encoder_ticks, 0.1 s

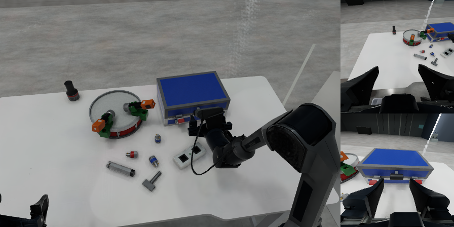R joints 31 109 -33 31 -53 -12, 400 -164 94, 93 9 -35, 10 -99 1, 63. L joints 0 -1 -27 0 66 0, 98 303 223, 82 3 -57, 4 -100 0, 99. Camera -107 13 723, 65 -8 -76, -10 -99 2
2403,3284,1674,2406,1440,1909,63,2047,2042,1740,2048,2797,2047,99

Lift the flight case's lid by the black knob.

2375,3323,1630,2365,1448,1925,58,2047,2042,1740,2048,2797,2047,99
